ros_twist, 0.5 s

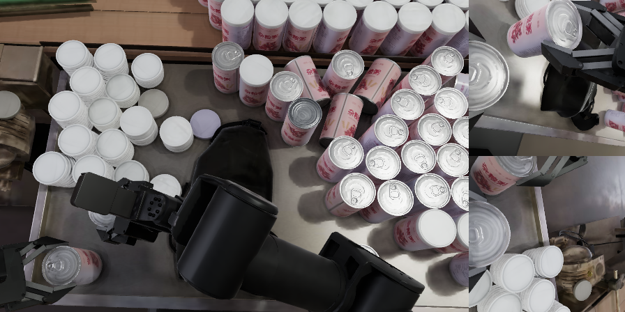R 266 218 118, 14 69 -71, 98 -20 0, 64. L 169 294 96, 24 -66 -71, -94 -35 1, 64. Camera 164 3 794, 29 1 -96, 4 -100 0

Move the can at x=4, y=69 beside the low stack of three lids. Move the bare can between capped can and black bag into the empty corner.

right_twist: {linear: {x: -0.001, y: -0.002, z: -0.050}, angular: {x: 0.00, y: 0.00, z: 0.00}}
right_gripper: {position: 0.030}
left_twist: {linear: {x: -0.001, y: 0.000, z: -0.015}, angular: {x: 0.00, y: 0.01, z: 0.00}}
left_gripper: {position: 0.030}
